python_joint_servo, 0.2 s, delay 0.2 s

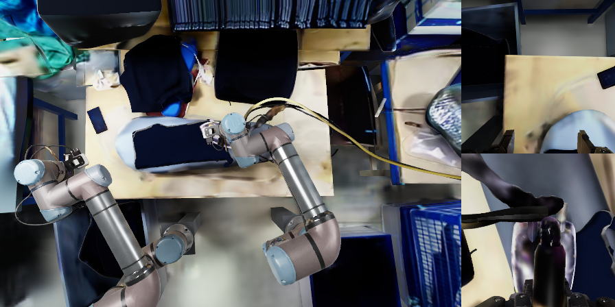R joints 110 -79 95 -111 -83 -47, 491 46 225, 6 15 -99, -93 38 0, 31. L joints 115 -96 92 -86 -90 118, 347 611 353, 1 0 -100, 100 -4 1, 70. Camera 297 28 1543, 7 -1 -100, -6 -100 0
right.servo_j([1.918, -1.387, 1.663, -1.945, -1.456, -0.821])
right.gripper.move(0.031)
left.servo_j([2.004, -1.683, 1.612, -1.509, -1.566, 2.055])
left.gripper.move(0.070)

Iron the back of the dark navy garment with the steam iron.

right.servo_j([1.971, -1.342, 1.615, -1.954, -1.455, -0.767])
right.gripper.move(0.000)
